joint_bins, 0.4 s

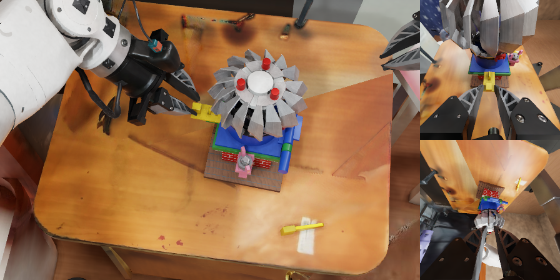R joints 3 -56 -60 -39 -85 33 -82, 490 -226 262, -8 76 -64, -100 -9 1, 16. L joints 25 -75 2 -29 -34 -15 -68, 496 41 119, -15 -64 -75, -97 23 0, 22. Camera 95 19 924, 39 -1 -92, -2 -100 0

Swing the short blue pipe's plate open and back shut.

128 128 128 128 128 128 128 48 131 123 127 136 127 124 128 70
